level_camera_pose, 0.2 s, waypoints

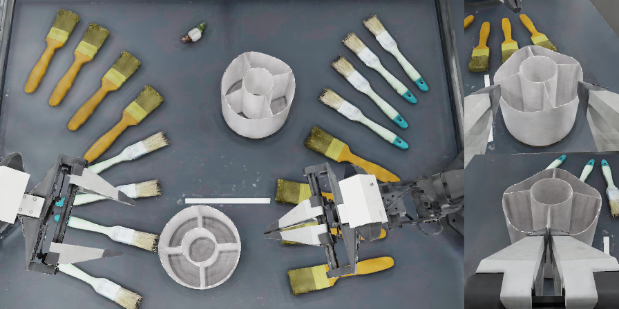R 57 667 79, -94 31 -17, -18 1 98, 0. L -156 637 85, 94 29 -18, -18 0 -98, 62. Camera 822, 0 96 28, 100 0 0
R514667270406531483482501598000 L461659271594529482482500402062

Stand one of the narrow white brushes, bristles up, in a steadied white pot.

R510669266405526480480501598000 L460662273589542485484499401048
